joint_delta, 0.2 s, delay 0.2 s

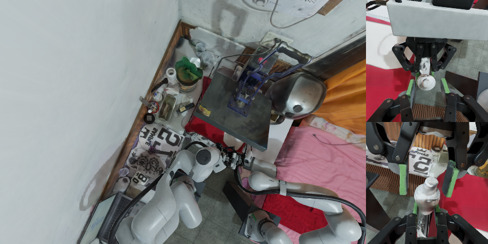R joints 148 -65 -99 -141 26 188 -112, 336 212 153, -10 89 -45, 96 20 18, 32. L joints -37 -50 40 -167 8 133 68, 327 215 212, 9 -40 -91, -98 -21 0, 55. Camera 377 489 1319, 3 2 -100, 41 -91 0

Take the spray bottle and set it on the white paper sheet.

R369521522428493454486468 L579452485537525407489480
